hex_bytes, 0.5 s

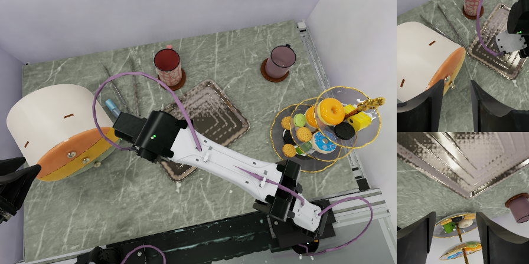R -18 604 140, 11 96 26, -4 -26 96, 53. L -306 386 42, 32 42 85, 93 0 -36, 34. Camera 761, 0 97 26, 100 0 0

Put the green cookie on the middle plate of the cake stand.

8D07C180A7CF83F82365A80080080080080080099F
